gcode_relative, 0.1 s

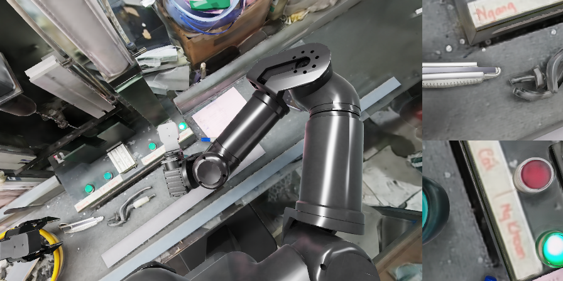R 288 -108 71, 17 -6 -98, -32 -95 0, 63. L 330 324 91, -9 -27 -96, -95 32 0, 62. Camera 192 -151 758, 17 -11 -98, -56 -83 0

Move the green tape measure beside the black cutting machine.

T1 G91 G1 X0.5 Y-2.3 Z-11.6 A-0.1 B0.0 C-0.2 S46.5
T2 G91 G1 X0.0 Y0.0 Z0.0 A0.0 B0.0 C0.0 S61.9
